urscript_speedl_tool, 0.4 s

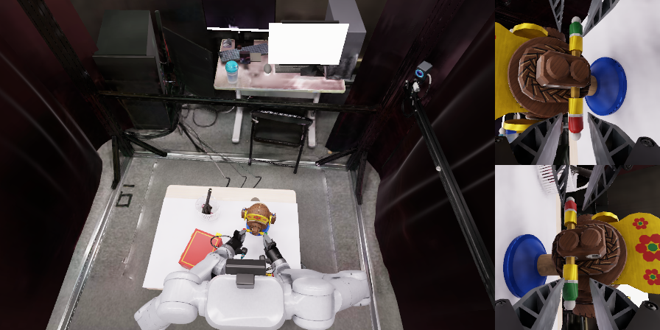R 75 1361 448, -37 19 91, 8 -97 23, 25. L -28 1364 469, 49 47 74, -9 87 -49, 25. Camera 1518, -1 84 54, 100 1 0

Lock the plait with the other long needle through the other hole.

speedl(in_tool([-0.003, 0.001, -0.048, 0.00, 0.00, 0.00]), a=5) # right
rq_move(178) # right
speedl(in_tool([0.014, 0.022, -0.048, -0.14, 0.03, -0.07]), a=5) # left
rq_move(151) # left
